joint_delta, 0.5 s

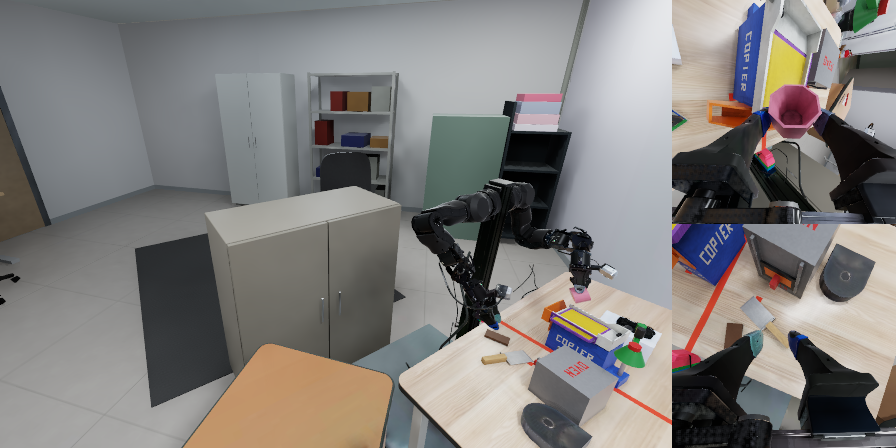R joints 22 90 -84 118 69 -17 6, 205 -221 150, 60 25 -76, 38 -92 0, 30. L joints -10 -28 5 102 -72 23 72, 305 91 200, 38 -64 -67, 7 -70 71, 50. Camera 590 -1112 843, -76 52 -39, 56 83 0

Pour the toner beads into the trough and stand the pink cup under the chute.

R500500500500500500500499 L783454336670517316417493
